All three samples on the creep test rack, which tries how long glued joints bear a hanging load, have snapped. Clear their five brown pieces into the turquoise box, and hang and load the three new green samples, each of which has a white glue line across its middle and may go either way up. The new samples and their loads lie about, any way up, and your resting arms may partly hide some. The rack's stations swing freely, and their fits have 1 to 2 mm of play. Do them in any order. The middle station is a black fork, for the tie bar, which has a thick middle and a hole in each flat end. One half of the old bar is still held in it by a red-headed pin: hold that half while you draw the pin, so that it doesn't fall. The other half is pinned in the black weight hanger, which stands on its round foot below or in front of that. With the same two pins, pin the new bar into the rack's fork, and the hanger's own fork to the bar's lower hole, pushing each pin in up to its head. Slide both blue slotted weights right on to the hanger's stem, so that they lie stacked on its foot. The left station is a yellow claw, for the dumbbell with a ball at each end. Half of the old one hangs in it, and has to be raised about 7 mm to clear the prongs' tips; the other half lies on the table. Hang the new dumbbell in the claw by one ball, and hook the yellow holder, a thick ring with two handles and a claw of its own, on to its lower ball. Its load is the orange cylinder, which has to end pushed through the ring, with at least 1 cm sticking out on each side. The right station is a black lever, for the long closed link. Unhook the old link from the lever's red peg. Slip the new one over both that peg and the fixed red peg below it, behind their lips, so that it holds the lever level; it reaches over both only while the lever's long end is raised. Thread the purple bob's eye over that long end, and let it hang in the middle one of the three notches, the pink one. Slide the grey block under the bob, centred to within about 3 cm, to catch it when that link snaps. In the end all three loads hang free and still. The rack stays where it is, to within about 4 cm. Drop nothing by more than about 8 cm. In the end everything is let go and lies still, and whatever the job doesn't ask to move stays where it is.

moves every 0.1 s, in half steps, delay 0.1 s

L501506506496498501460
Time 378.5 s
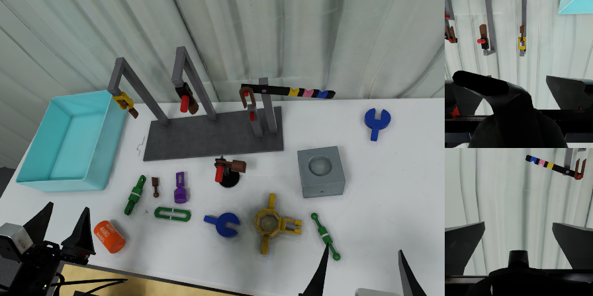C557 R519609271518506598402500518085 L394611297521503598402499521085

L503514510490498500460
L507524521482494499470
L508530529475492498490
L510536539469490499500
L511540543465488499500
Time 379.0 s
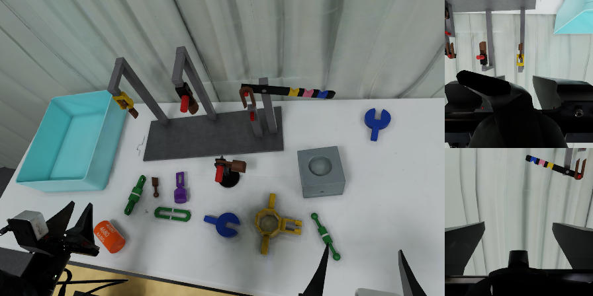C557 R519609271518506598402500518085 L395619302517521596402501517042

L513542545465488497500
L513544545465486497500
L513546545463486497500
L513548545463488497500
L513552543461488498500
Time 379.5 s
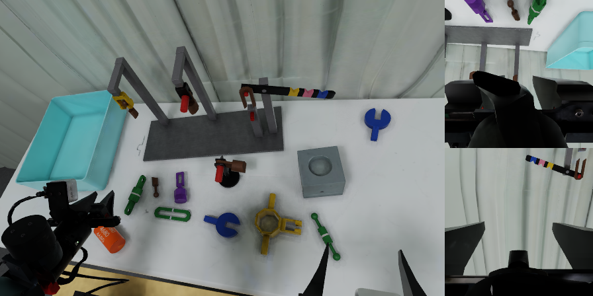C557 R519609271518506598402500518085 L398631312508550586400505506042

L512556541459488498500
L512558539458488500500
L512560537458488500500
L511562535455488499500
L511562535455488499500
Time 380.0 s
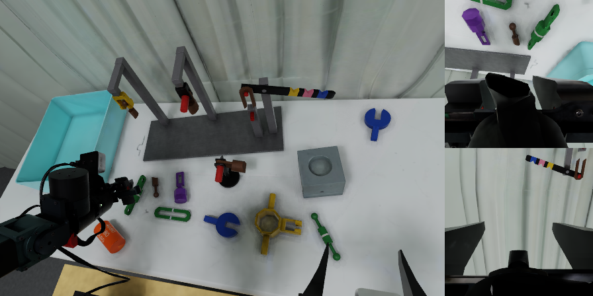C557 R519609271518506598402500518085 L401643322501575566400505495042

L511560531457488498500
L510554523462490500500
L506544515470492501500
L506538511474494500500
L505532507478494499500
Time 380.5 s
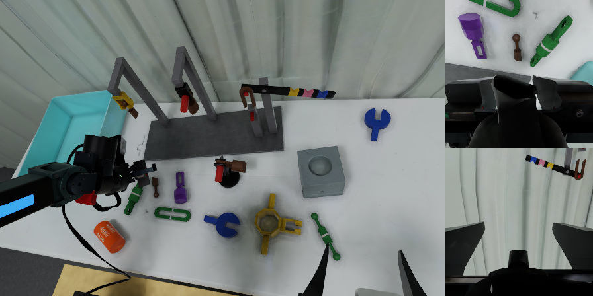C557 R519609271518506598402500518085 L403654330497590543401503486042

L505528505482496501500
L503524504484496500500
L503522504486498500500
L500518500488498500500
L502518500490498502500
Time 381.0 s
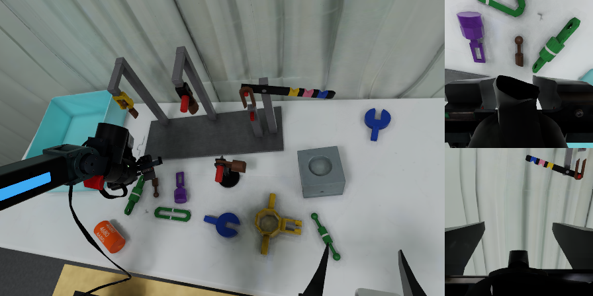C557 R519609271518506598402500518085 L404658333496594532402502483042

L502518502488498502500
L502518502488498502500
L502514498492498499500
L499510494
L499508494
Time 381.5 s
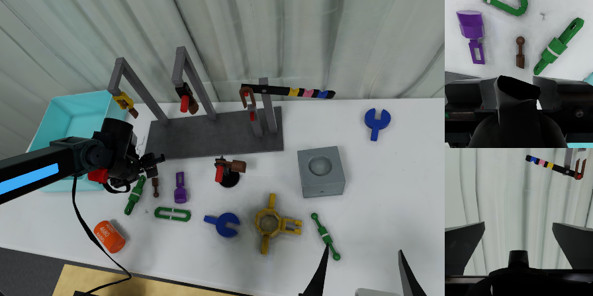C557 R519609271518506598402500518085 L404660334495596528402501481042

L499508496
L501508494
L499508496
L500504498
hold
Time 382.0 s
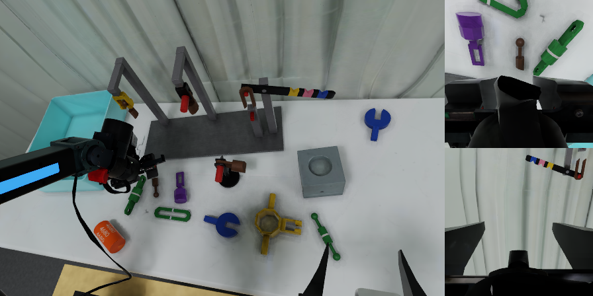C557 R519609271518506598402500518085 L404661333495596527402501481042

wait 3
L500506500
L500510500
L498520502
L498528502
L496536503498500500500
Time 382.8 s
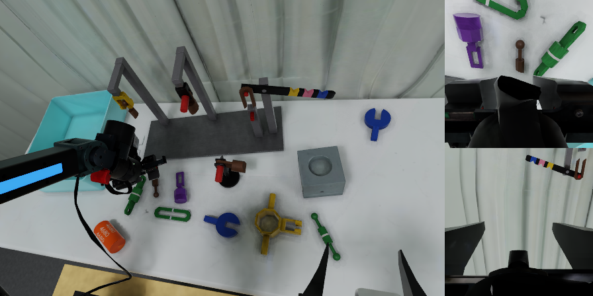C557 R519609271518506598402500518085 L404663333495596526402500481042

L499534504
L499528504
L499520506
L499518504
L498518502
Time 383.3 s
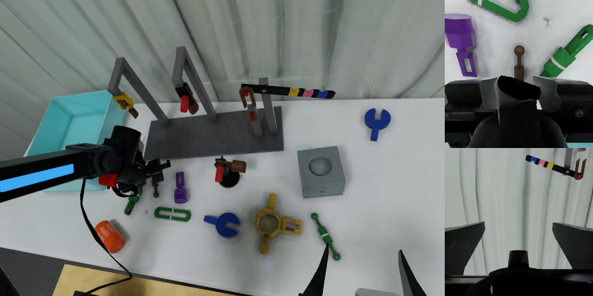C557 R519609271518506598402500518085 L404670334495597525402500480042

L498516502
L498516502
L499516504
L498512502
L498508502
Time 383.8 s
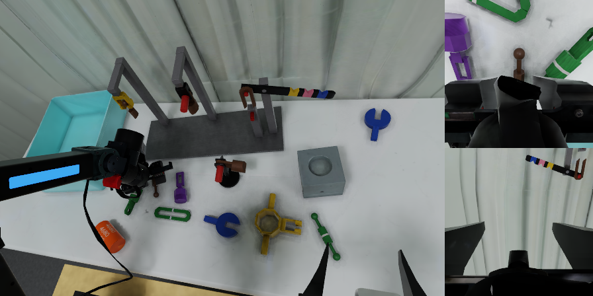C557 R519609271518506598402500518085 L403674334495597525402500480042

L500504502
hold
L500500500500502500460
L500500500500502500460
L500502500500502500471
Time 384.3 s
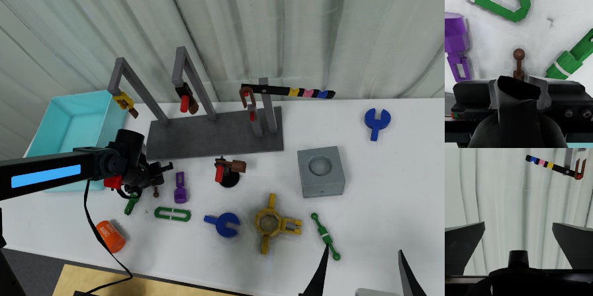C557 R519609271518506598402500518085 L403674335495597525402500480016

L500500500500500500485
L498500500500500500485
L498500500500500500485
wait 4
L500492500
L500484500
L496464503
L493444507502498498490
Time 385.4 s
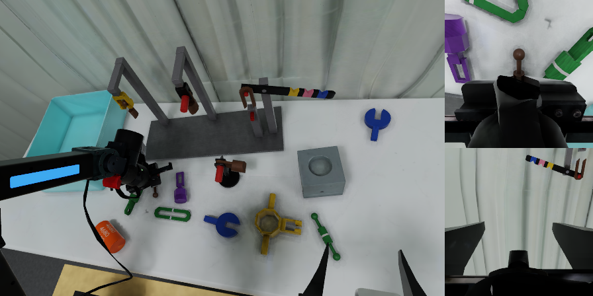C557 R519609271518506598402500518085 L403673334495597524402500480016

L476426518507492493490
L463418522508488489490
L442420533512484486490
L431426541514480484490
L431444541513480482490
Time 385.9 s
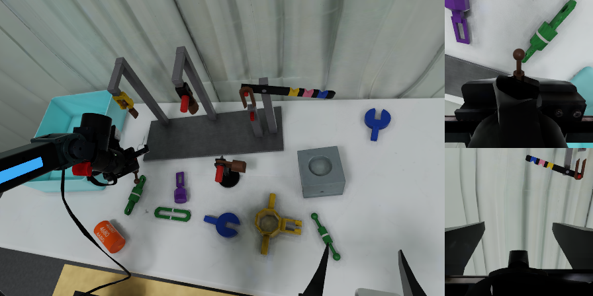C557 R519609271518506598402500518085 L394657340499595531405509471016

L439456538513482482490
L447464536514484484490
L447464540516484483490
L446464545516484483490
L444466543516482483490
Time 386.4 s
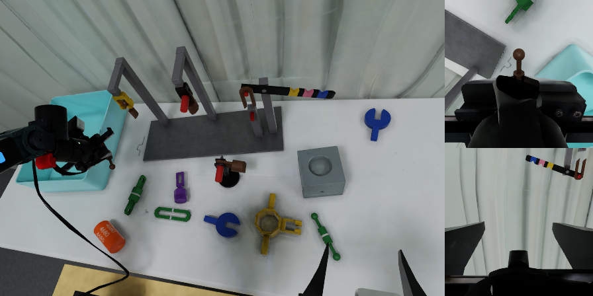C557 R519609271518506598402500518085 L378649348505591540412523458016

L444472543516482483490
L442474541515482481490
L442474543515482481490
L442482543515480481490
L442492545515480481490
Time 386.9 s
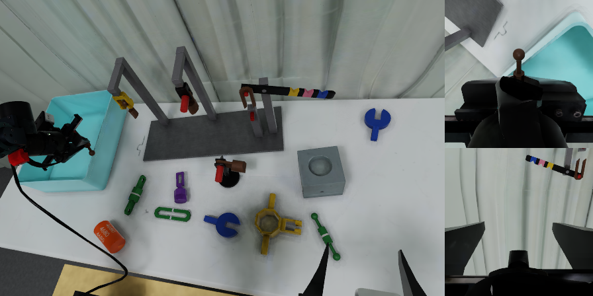C557 R519609271518506598402500518085 L362644357509585551424539449016

L446496543514482484490
L449512540514484486490
L455530537514486486490
L468528529510490488490
L481538523507494493490
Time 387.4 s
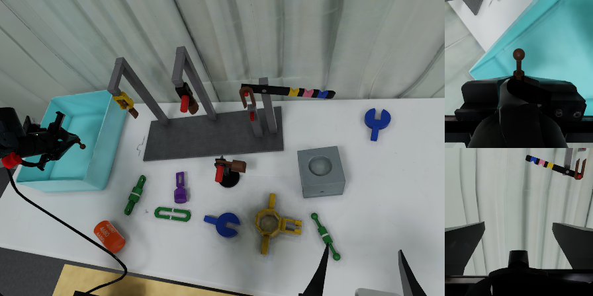C557 R519609271518506598402500518085 L349648365510580559436551442016

L491548520507498495490
L494548515506498497490
L497546509
L502538510
L503538506
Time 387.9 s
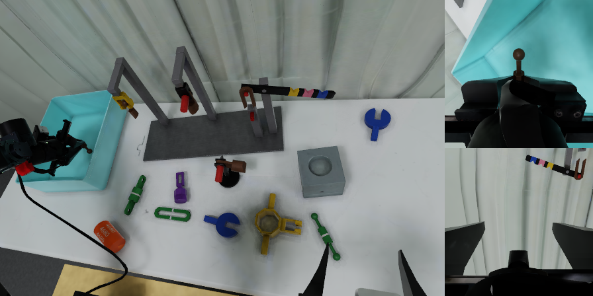C557 R519609271518506598402500518085 L346659367511578562439554442016

L505534503
L503524506
L503520508
L503516506
L505514505
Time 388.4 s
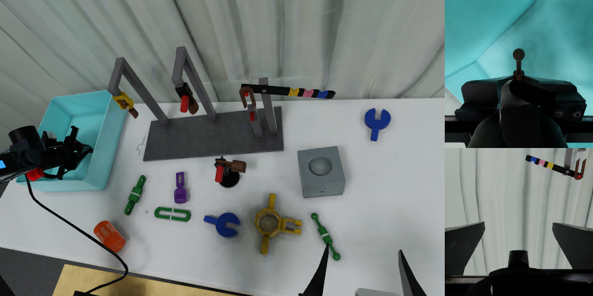C557 R519609271518506598402500518085 L346667367511578562439554442016

L505514505
L505510503
L505510503
L505510503
L505508503
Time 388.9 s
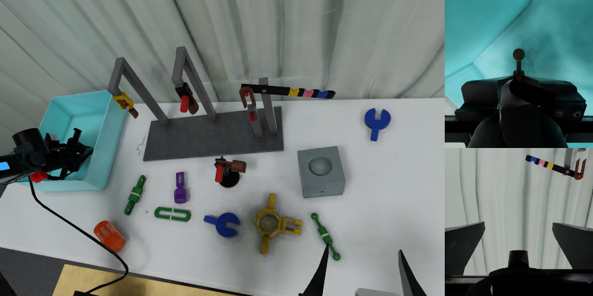C557 R519609271518506598402500518085 L346669367511578562439554442016

L505502503
L505500503
L505500503
L505500503
L505500503
L505500503
L504500501
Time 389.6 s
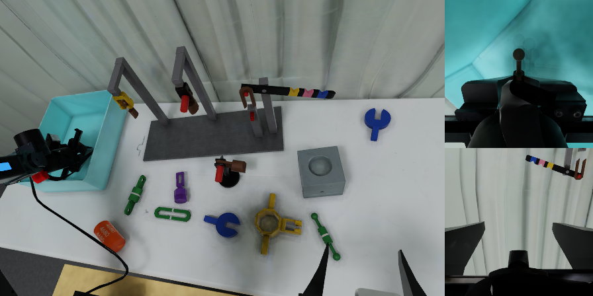C557 R519609271518506598402500518085 L346670367511577562439555442016

hold
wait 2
L500500500500500500517
L500500500500500500517
L500500500500500500514
hold
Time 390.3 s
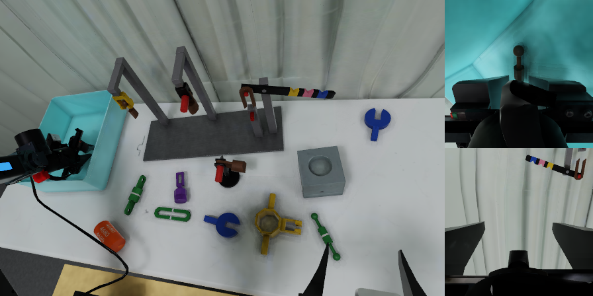C557 R519609271518506598402500518085 L347670367511577562439555443031

hold
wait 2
L500486500
L500472500
L500436500
L500406502
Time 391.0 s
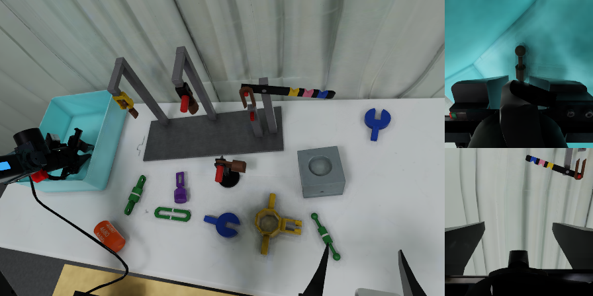C557 R519609271518506598402500518085 L347668367511578562439555442031

L506392501505502503500
L512396496507502505500
L529422490512506510510
L543444487517508518510
L555468488524510527506
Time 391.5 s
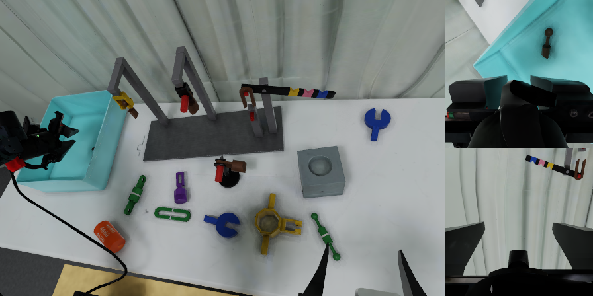C557 R519609271518506598402500518085 L351647366510574567436556447038

L557472491531510532500
L556470496535512533500
L556466498535512533500
L556464498537510533500
L558466495538510535500
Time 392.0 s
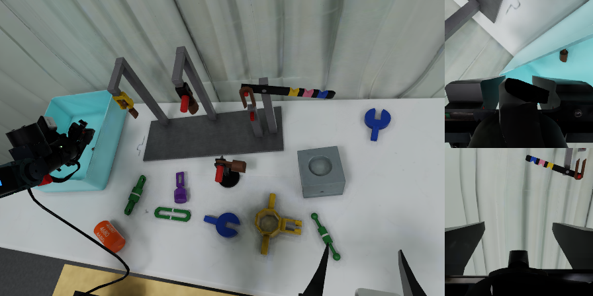C557 R519609271518506598402500518085 L368643362502558581419548467041

L558466493538510535500
L558464493537510533500
L558462493537510533500
L558462493537510533500
L559468491537510533500
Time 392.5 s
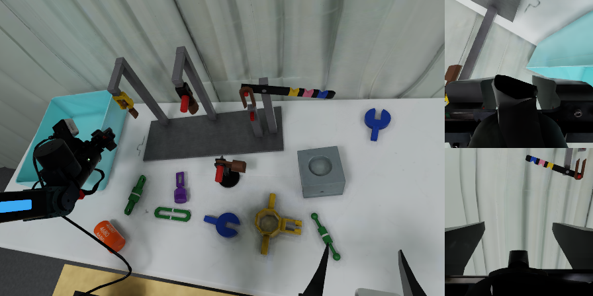C557 R519609271518506598402500518085 L384639359499535594406533487041

L561470489535510533500
L557470489533510531500
L547470491530508526500
L535476493525504520500
L529480494521504517500
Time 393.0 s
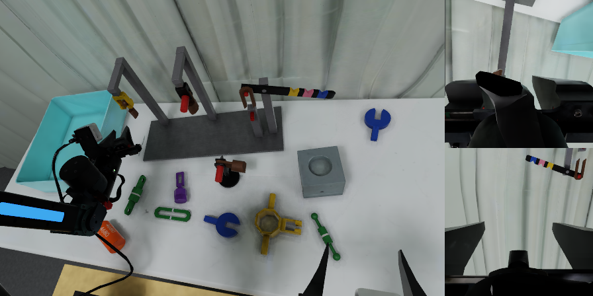C557 R519609271518506598402500518085 L396635357503515599401515500041

L523484492517502516500
L519488493512502512500
L516490496510502511500
L514492496509502509500
L508494497507500507500
